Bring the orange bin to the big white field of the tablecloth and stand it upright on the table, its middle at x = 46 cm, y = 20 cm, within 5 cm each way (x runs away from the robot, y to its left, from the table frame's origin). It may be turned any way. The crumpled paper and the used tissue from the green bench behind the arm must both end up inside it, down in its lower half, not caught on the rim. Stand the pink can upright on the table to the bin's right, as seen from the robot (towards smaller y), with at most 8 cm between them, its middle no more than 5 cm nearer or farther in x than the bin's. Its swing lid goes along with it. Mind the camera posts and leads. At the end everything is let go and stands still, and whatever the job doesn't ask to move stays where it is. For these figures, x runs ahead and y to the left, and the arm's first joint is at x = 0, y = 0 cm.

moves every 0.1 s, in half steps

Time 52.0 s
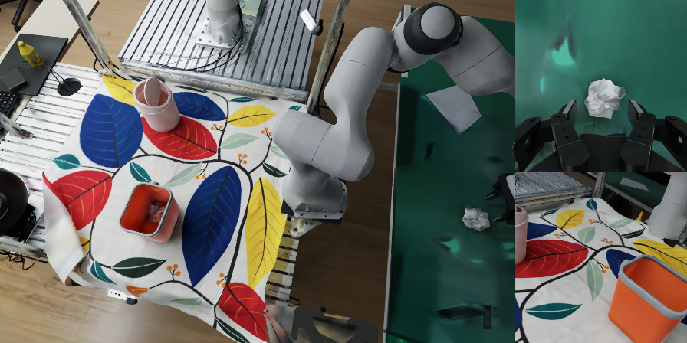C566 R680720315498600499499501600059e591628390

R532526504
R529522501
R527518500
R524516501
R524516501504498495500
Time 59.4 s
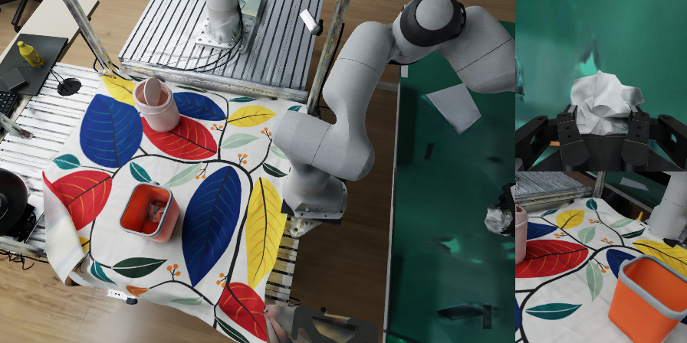C566 R669707301502600498504502600050e588619388

R403468463505496504490
R405468464505496504490e463446490
R407468464505494504490e464446485
R409466465505494504490
R410466463506494502490
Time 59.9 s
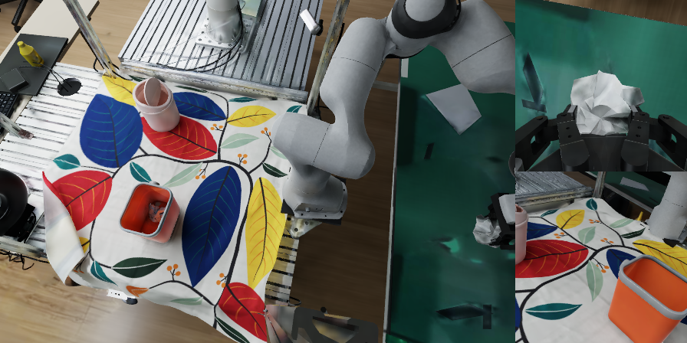C566 R654700292501600498506502600050e583613388

R412466465506494502490
R412466465506494502490
R412466465505494504490
R413468466505494504490
R413468466506494502490e470456480
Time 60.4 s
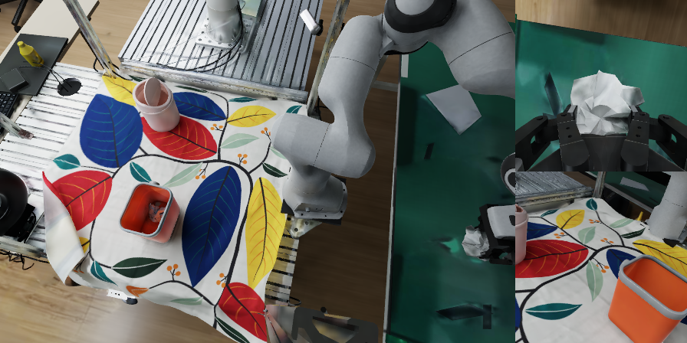C566 R639693283501600497507503600050e580609387

R413468466506494502490e471454479
R417468468506494502490
R415470470506494502490
R413470473506496502490
R413472476506496502490
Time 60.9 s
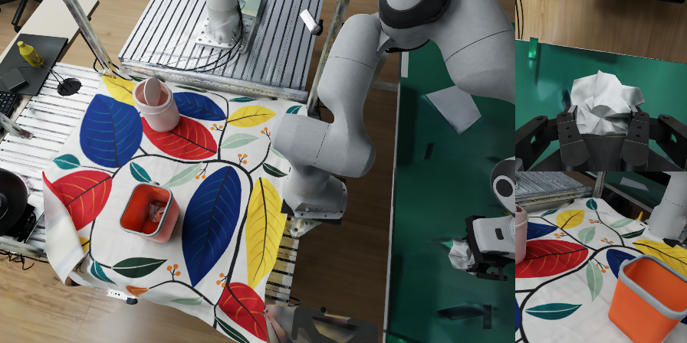C566 R624687274501600497509503600050e577605385

R408474479506494502490
R406474483506494502490e469470492
R406476485506494502490e468472493
R406478493504494501490
R405480497504494501490
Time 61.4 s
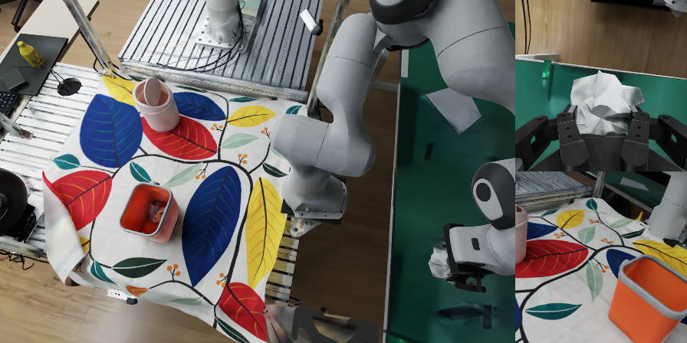C566 R608682269501600498511502599049e574603385

R406480500503496502490
R400480503503496502490
R398480507502496504490e473498517
R397480508500496503490e475504521
R397478511499496504490
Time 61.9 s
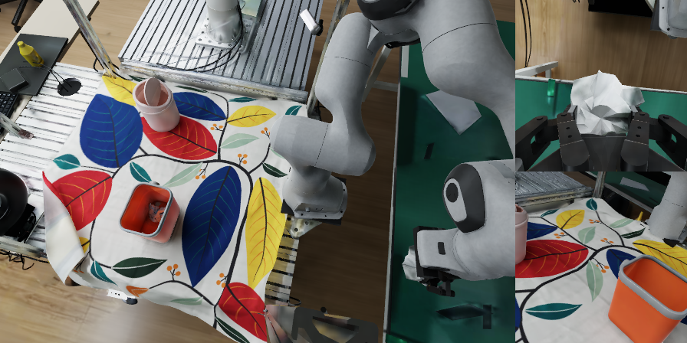C566 R591679268502600501513499599049e570601385

R396478513499496504490
R396478513496496505490
R393476513495496506490
R392476515495496506490
R392476515495496506490
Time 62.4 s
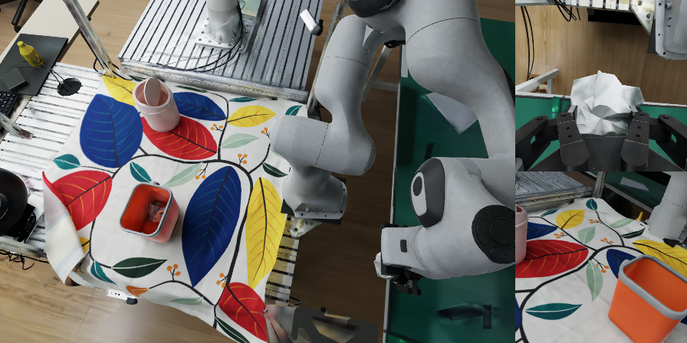C566 R575676269502600502514498599049e568601387

R390476513496498505490
R388478514496498505490
R389478512498498506490
R388478514498498506490
R388478517498500506490
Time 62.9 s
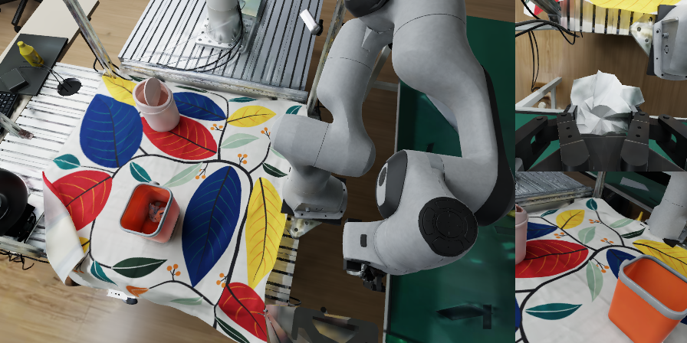C566 R558673270502600501515499599049e569603389

R390478518
R389480522e520516503
R389482525498500506490
R394484526
R394486529
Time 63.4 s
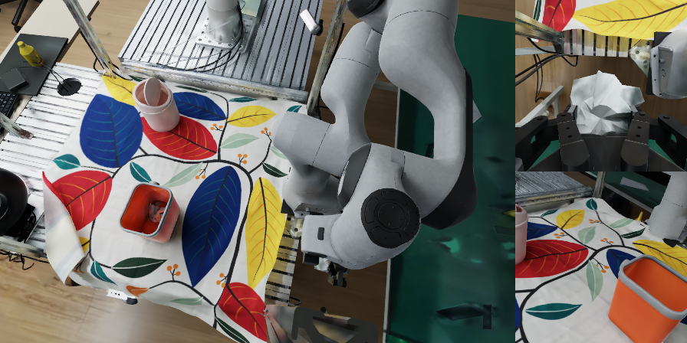C566 R538671273502600501518499598049e571603387

R393488533499500504490
R393488533
R394492536
R394494539498500506490
R397496538
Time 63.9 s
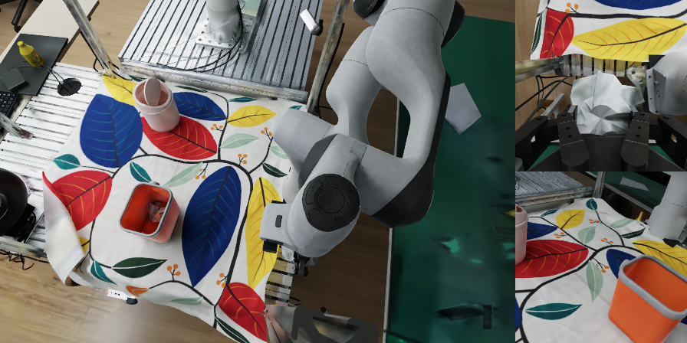C566 R520670278502600501521498598049e574602384

R396498540498498506490
R396500540
R396502540499498504490
R396506540
R394510539500498503490
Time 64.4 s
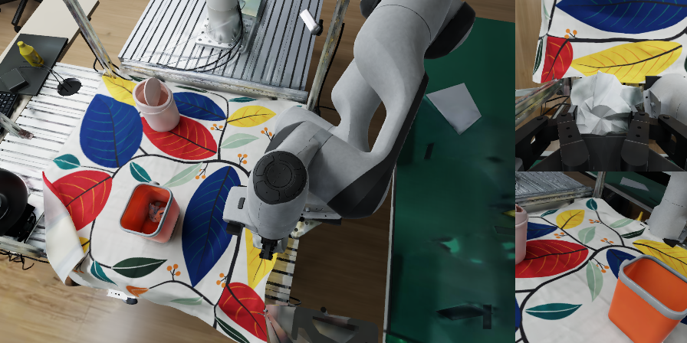C566 R504671285501600499522501598049e577601380

R395514537
R395516537500498500490
R393518537
R395518537500498500490
R393520537
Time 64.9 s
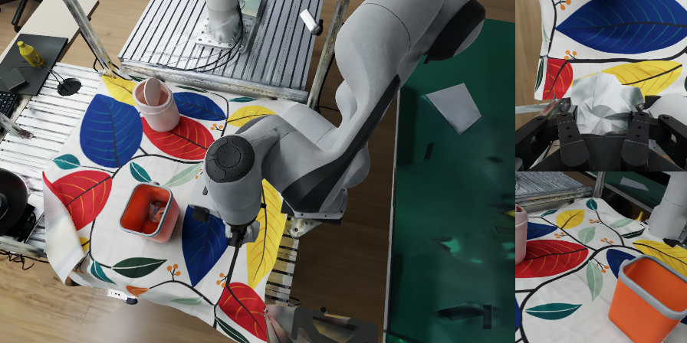C566 R488675291501600497524503597049e575595374

R393520537500498500490
R393518537e442446450
R390518538500496500490e434444448
R387518536500496500490
R387520536500496500490
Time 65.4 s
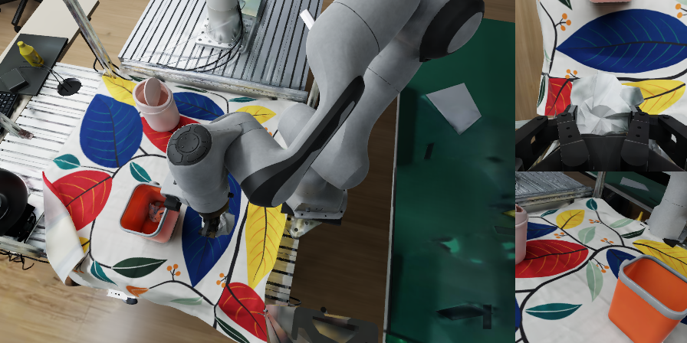C566 R472680296501600493525507597049e567588367

R384522539500496500490
R383524540500496500490
R385524542
R383526543500496500490
R383526543
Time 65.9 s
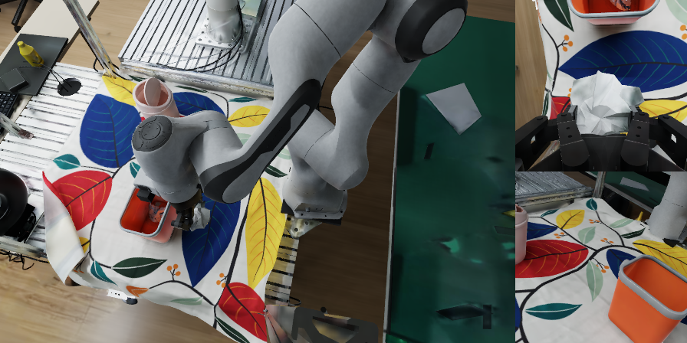C566 R456685301502599489525510596049e554581360

R385526544500496500490
R385526542
R385528537498496499490
R387526531496496499490
R386528530496496499490
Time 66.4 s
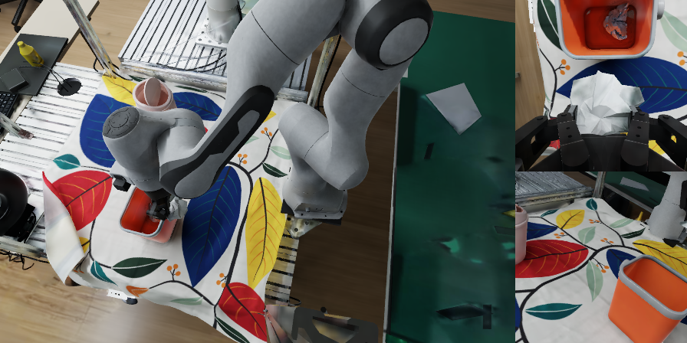C566 R440691309503599486526513596049e540577351

R390528528496496499490
R397524525
R411520519
R422516514500496500490
R432512512
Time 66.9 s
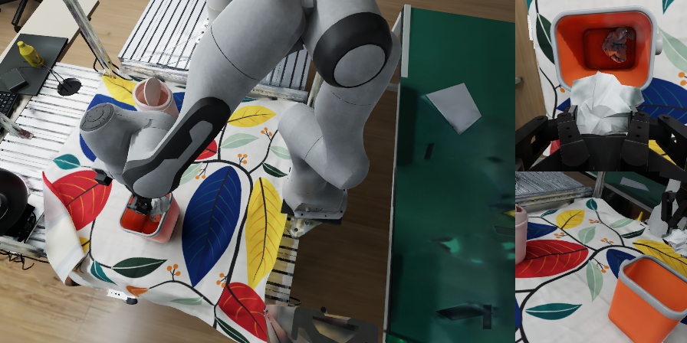C566 R427696313504599484527514595049e527576343

R437508511499496502490
R444506511498494503490
R450502510498494503490
R456502509498494503490
R457502508
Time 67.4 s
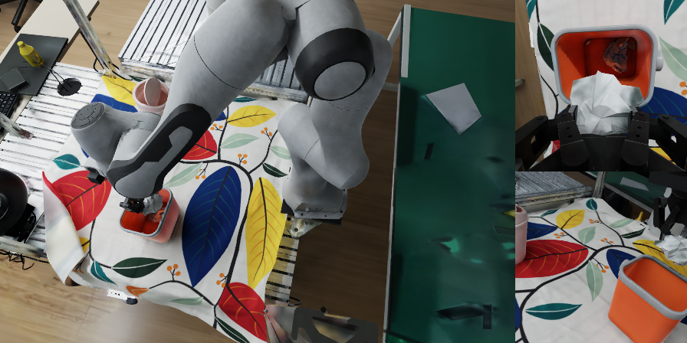C566 R422698314505598483527515595049e522577338

R457502508
R458502509
R462500507
R468498506
R472498504
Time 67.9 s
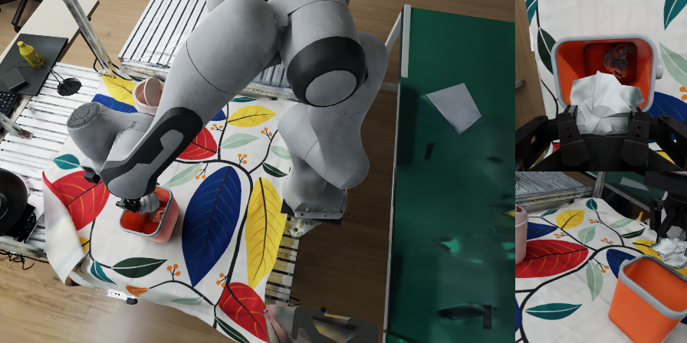C566 R419698315504598483527516595049e519577337

R475496504
R476496505
R479496505
R486498502
R494500501
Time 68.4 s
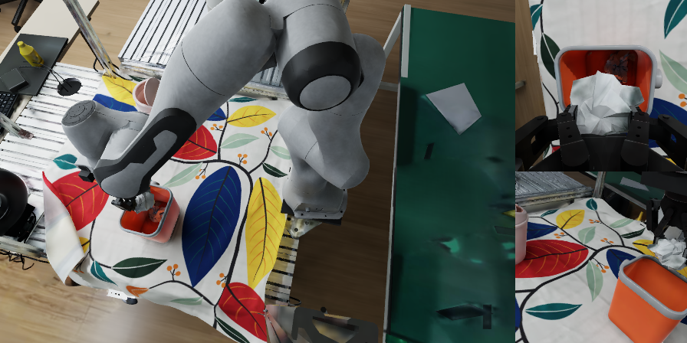C566 R416698315503598483525516596049e517578335

hold
R506500499
R506498499
R504498501
R503498500
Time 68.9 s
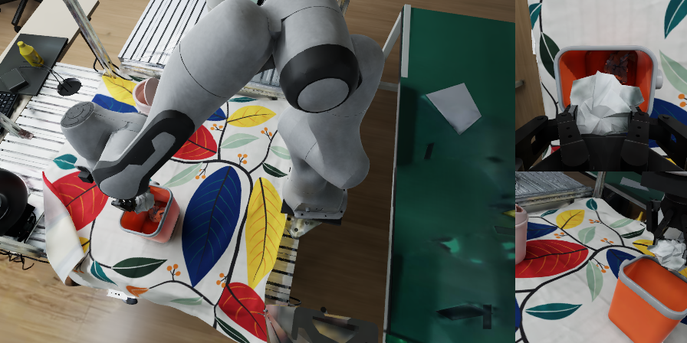C566 R416698315504598483524516596049e517578335

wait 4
R502514497
R504532495
R506558492
R506582492
R506600489
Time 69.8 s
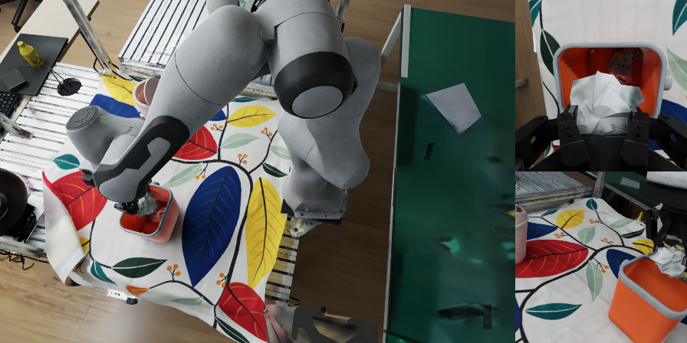C566 R416702314505598480525518595049e515579333

R504610488
R504612488
R504610488
R503604490
R503592492
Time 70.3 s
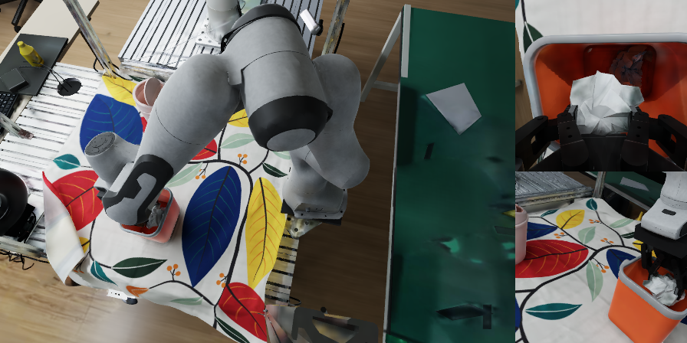C566 R418722310505598481525517595049e504584322

R502578497
R499552504
R496540505
R492534504
R492532501
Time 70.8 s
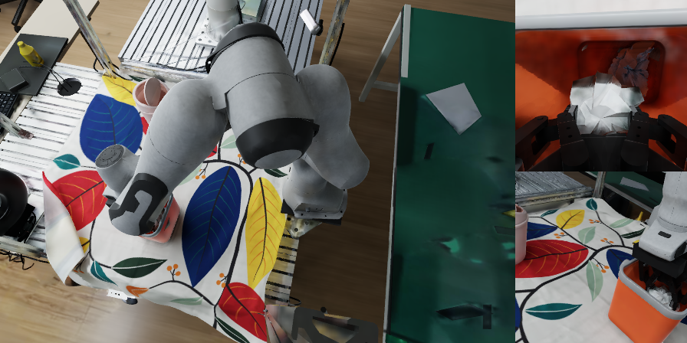C566 R419730309505598482524516596049e500587317

R492534501
R493534502
R492534504
R492532504
R493532502
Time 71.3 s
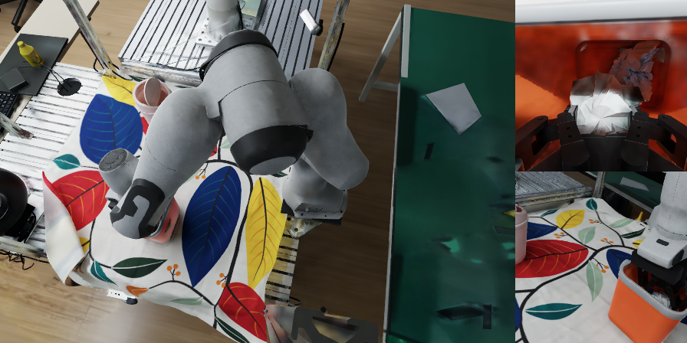C566 R419734308505598482524517596049e497589316

R493526502
R492522504
R494516505
R494514505
R494512505
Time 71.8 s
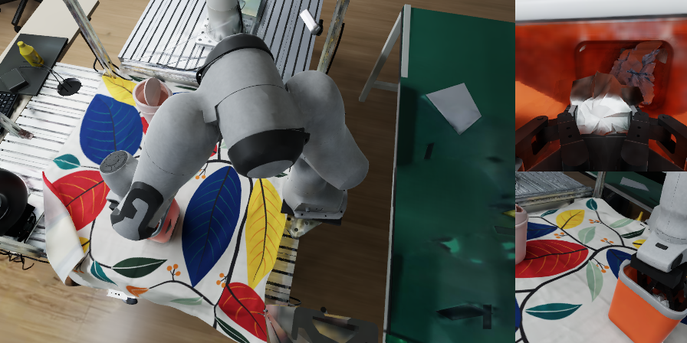C566 R419735308505598482524516596049e496590315

R494512505
R494512505
R495508504
R496504502
hold
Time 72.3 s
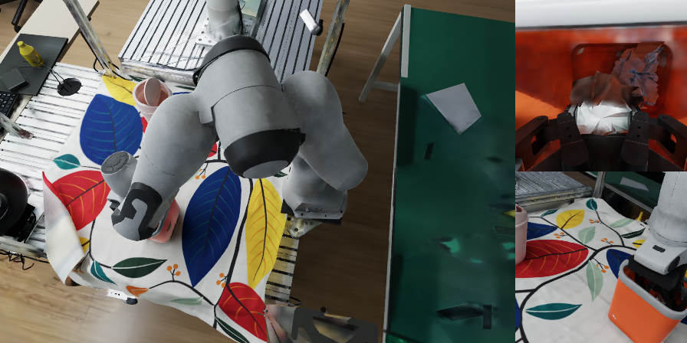C566 R418737309504598483525516596049e495591315

hold
R500498500498500499514
R500498500498500499511
R503500500498500499511
R503500500498500499506
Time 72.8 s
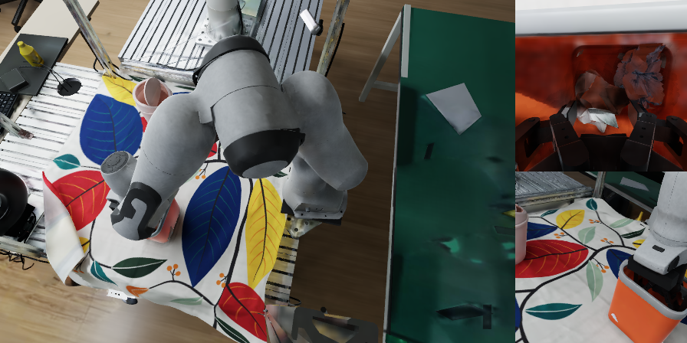C566 R418737309504598482525516596060e494591315

hold
hold
hold
hold
hold
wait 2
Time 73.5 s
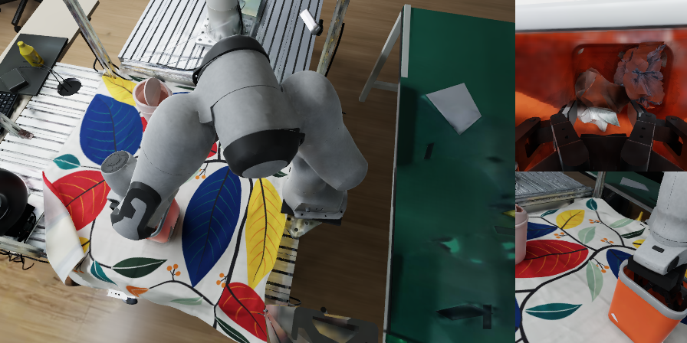C566 R418737309504598482525517595060e495590316

R499470504
R497440510
R497400518
R499364524
R502336524
R509324522
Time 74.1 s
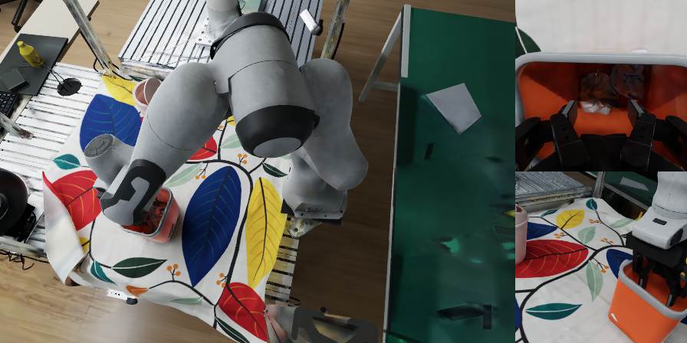C566 R415724313505598482523516596060e500586321

R510338530500510500500
R511358543503516500500
R505402561504524498500
R500438574507528498500
R494468585508532496500
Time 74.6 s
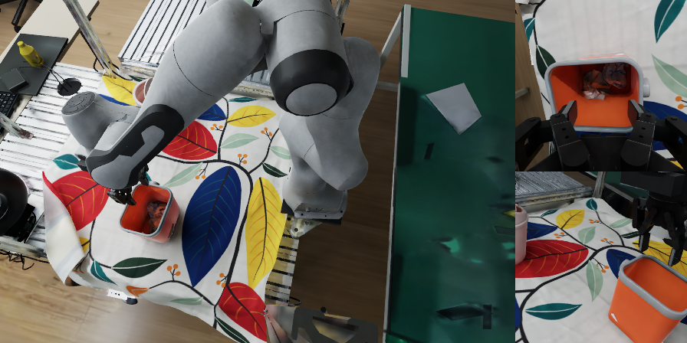C566 R413699321503598481531518593060e514579334

R491484590509534494500
R488490593509536494500
R485490594511536496500
R481494596512536494500
R480496597513536492500
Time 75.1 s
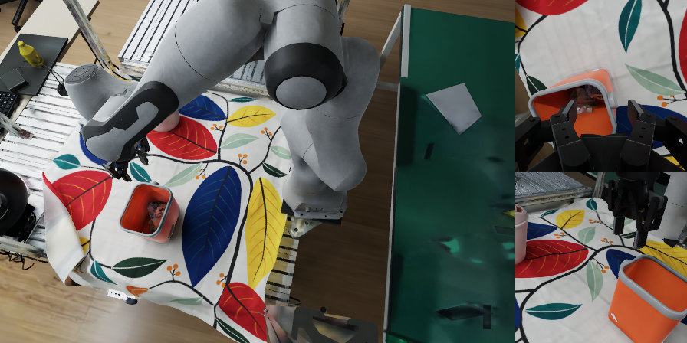C566 R409696337499598481550516585060e514579337

R477498598513538492500
R477500598513538492500
R477500598513538492500
R476498597513538492500
R476498597510538493500
